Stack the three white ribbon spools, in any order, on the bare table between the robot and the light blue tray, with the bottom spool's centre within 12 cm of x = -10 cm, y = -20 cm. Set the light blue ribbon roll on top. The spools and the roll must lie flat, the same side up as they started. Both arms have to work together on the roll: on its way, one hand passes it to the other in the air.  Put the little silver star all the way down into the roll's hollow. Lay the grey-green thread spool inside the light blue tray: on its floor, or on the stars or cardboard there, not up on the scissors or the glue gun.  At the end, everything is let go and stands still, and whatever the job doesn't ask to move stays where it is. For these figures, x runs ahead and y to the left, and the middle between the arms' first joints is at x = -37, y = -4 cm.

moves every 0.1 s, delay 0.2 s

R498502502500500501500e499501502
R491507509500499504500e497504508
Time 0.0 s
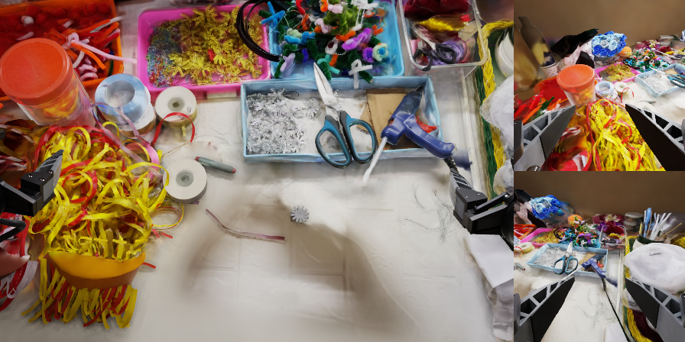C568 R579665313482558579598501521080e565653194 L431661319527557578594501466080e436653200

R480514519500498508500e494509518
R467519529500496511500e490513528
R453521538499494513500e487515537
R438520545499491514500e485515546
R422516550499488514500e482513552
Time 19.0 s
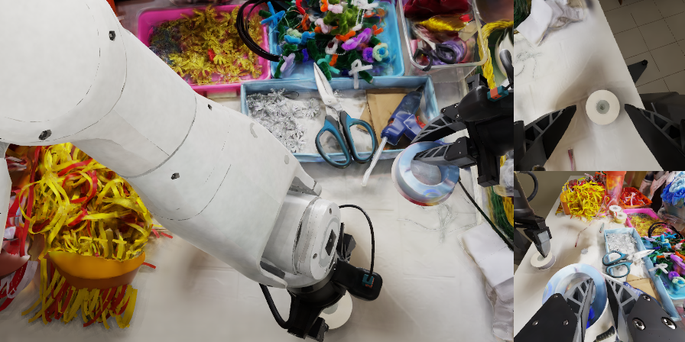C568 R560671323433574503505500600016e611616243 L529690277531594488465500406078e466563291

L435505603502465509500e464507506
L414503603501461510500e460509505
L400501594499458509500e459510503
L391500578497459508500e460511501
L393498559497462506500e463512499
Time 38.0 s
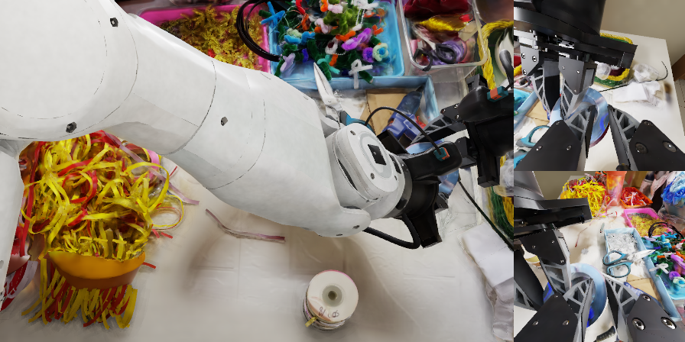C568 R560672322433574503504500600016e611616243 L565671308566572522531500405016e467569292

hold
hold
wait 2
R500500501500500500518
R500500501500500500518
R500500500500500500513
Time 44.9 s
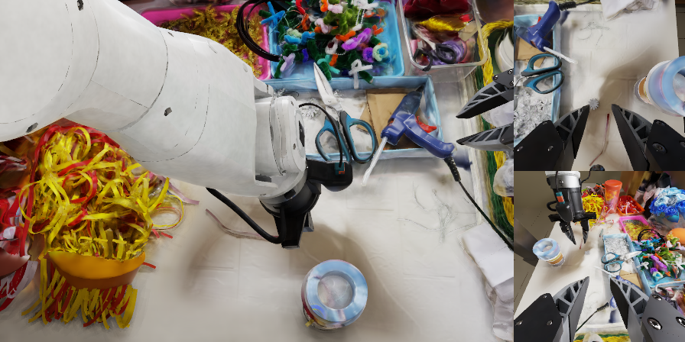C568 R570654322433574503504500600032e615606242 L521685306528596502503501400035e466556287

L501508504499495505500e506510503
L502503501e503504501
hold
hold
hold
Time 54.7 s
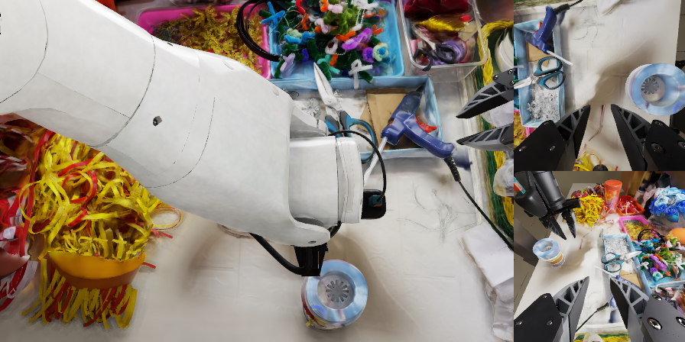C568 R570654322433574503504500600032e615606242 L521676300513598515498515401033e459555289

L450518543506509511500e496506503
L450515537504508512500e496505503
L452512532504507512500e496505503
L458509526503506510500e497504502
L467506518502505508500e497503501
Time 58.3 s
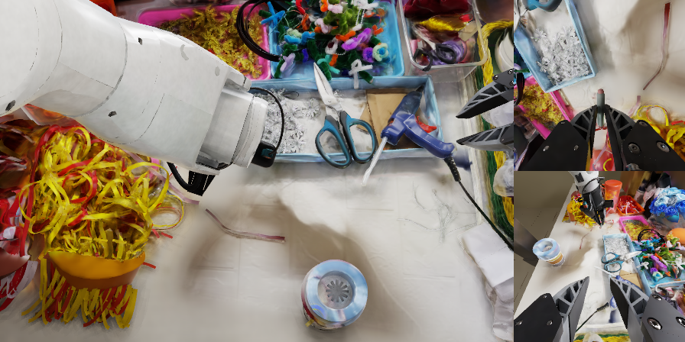C568 R570654322433574503504500600032e615606242 L486689330491596528469524408009e459560291

hold
L505501503501502499491e502502500
L517503514502509498491e508505501
L531504526502518496491e515509502
L540505532502524496491e519513502
L542504531502528499491e522515502
L540504525501530502491e523516501
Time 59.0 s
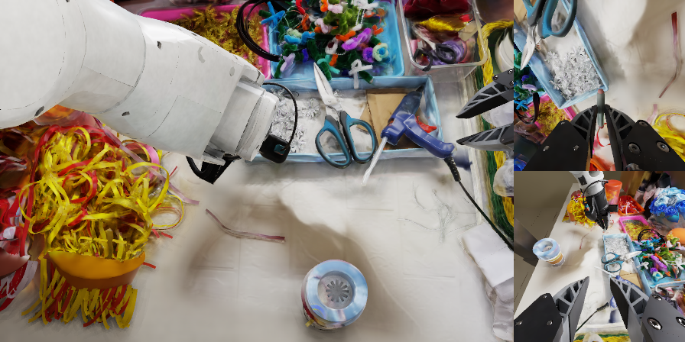C568 R570654322433574503504500600032e615606242 L499690338503595531450528418009e464562291

L533504519500529504491e521515500
L523503513500523505491e516512499
L512502508500514503491e510508499
L504501504500505501491e504503500
hold
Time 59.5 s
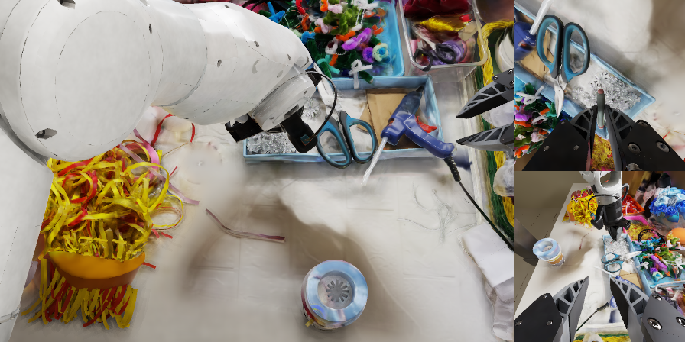C568 R570654322433574503504500600032e615606242 L514691346512596527418525449009e472568291

hold
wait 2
L500508500
L500515500
L500517499
L500515499
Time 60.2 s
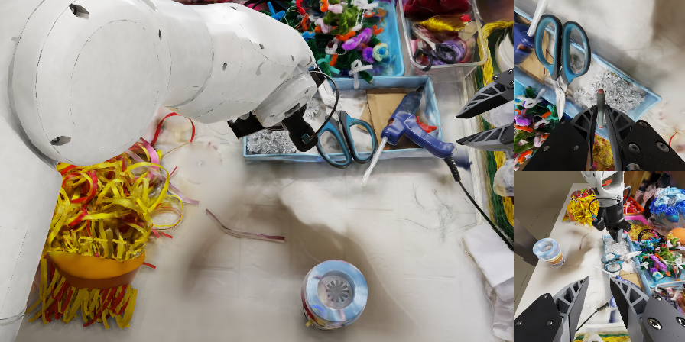C568 R570654322433574503504500600032e615606242 L514693347511596527418524449009e473570291

L500510500e492512505
L500507500e491509505
L501503499500499499518
L501501499500500500518
L501500500500500500513
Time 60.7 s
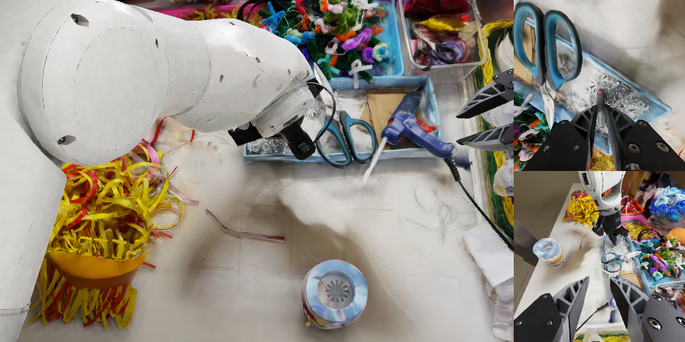C568 R570654322433574503504500600032e615606242 L514699346511596527417524449011e472576293

hold
hold
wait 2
L501485499
L500469500
L500461503500500499510
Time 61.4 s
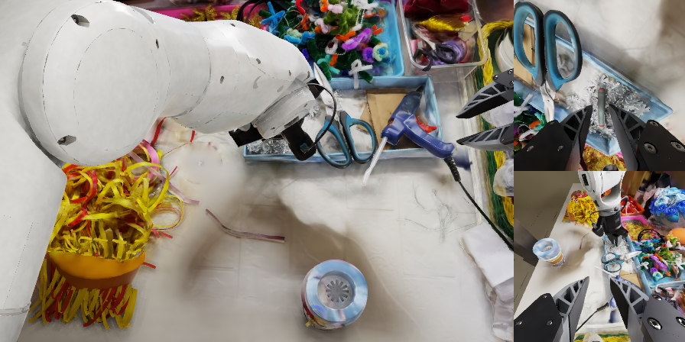C568 R570654322433574503504500600032e615606242 L514698346511596527417524449025e471575292

L499462503500500499510
L500466501501500500523
L500468501501500500518e486480496
L500470501500500500526e484483497
L500471502500499499518
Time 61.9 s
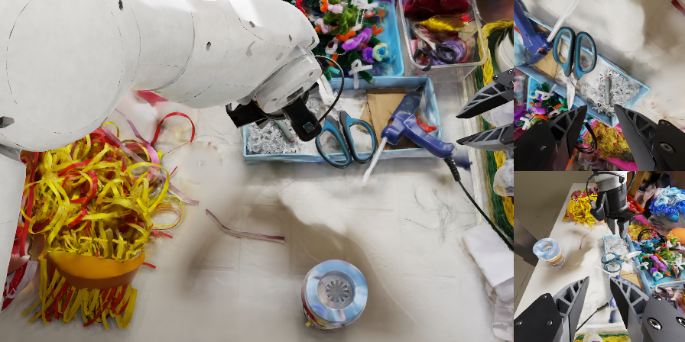C568 R570654322433574503504500600032e615606242 L514680346511596527417524450051e468562289

L501483501500500499509
L500494500
hold
hold
hold
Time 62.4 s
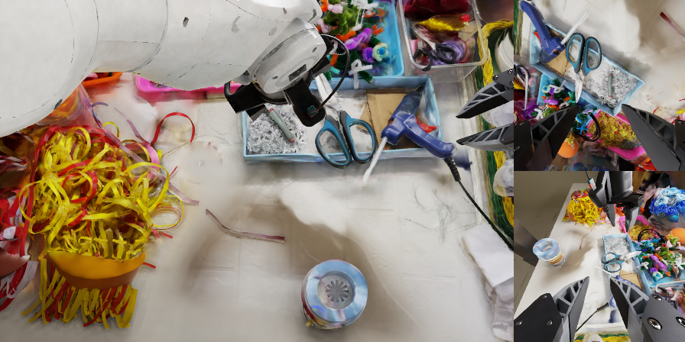C568 R570654322433574503504500600032e615606242 L514673346511596527417524449068e465557288

hold
hold
hold
hold
hold
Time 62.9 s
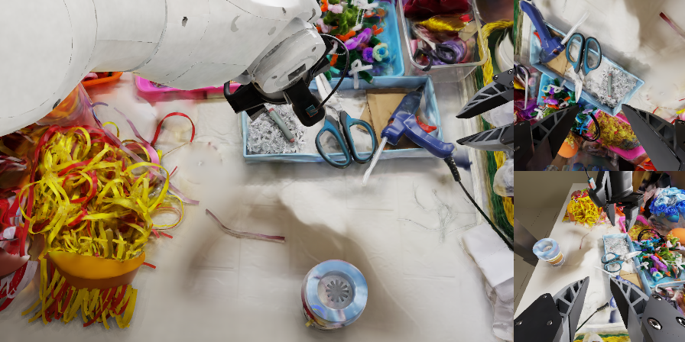C568 R570654322433574503504500600032e615606242 L514673346512596527417524449068e464557288

hold
hold
hold
hold
hold
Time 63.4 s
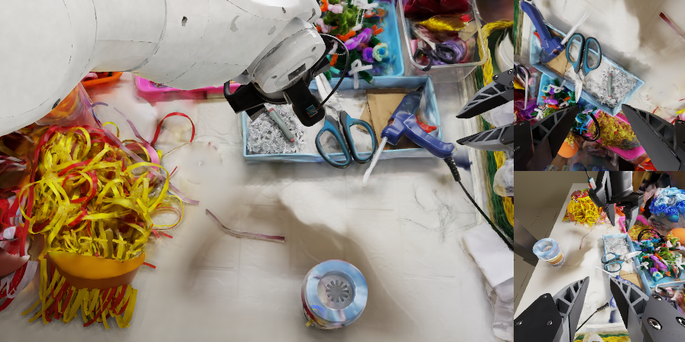C568 R570654322433574503504500600032e615606242 L514673346512596527417524449068e464557288

hold
hold
hold
hold
hold
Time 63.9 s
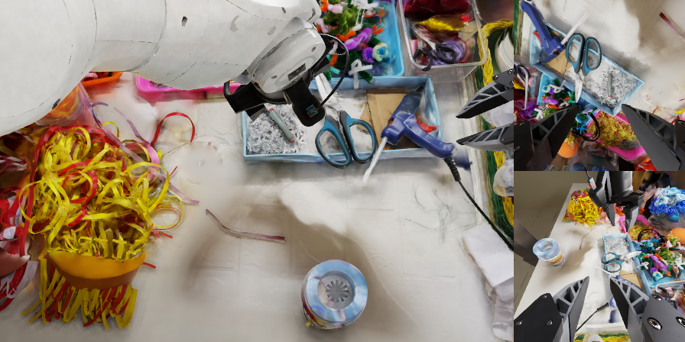C568 R570654322433574503504500600032e615606242 L514673346512596527417524449068e464557288

done
